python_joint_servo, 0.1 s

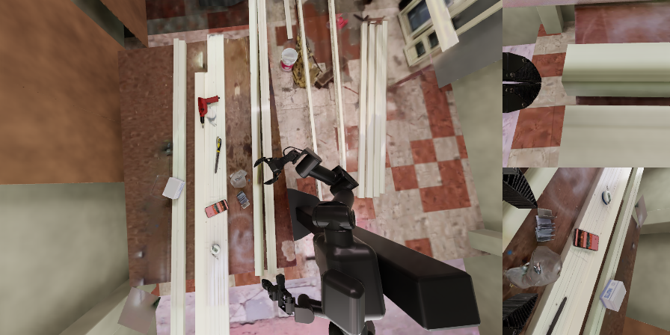R joints 35 -10 -59 -140 -7 42 72, 274 -434 264, 75 33 -57, 41 -91 1, 105. L joints 35 26 3 -122 -67 6 -47, 314 302 33, 53 -5 -85, -84 8 -53, 0. Camera 318 -407 1231, -1 -8 -100, -99 12 0
right.servo_j([0.619, -0.182, -1.025, -2.439, -0.122, 0.737, 1.253])
right.gripper.move(0.105)
left.servo_j([0.616, 0.457, 0.046, -2.124, -1.174, 0.107, -0.826])
left.gripper.move(0.000)

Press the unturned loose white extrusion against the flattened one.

left.servo_j([0.557, 0.457, 0.029, -2.092, -1.176, 0.113, -0.851])
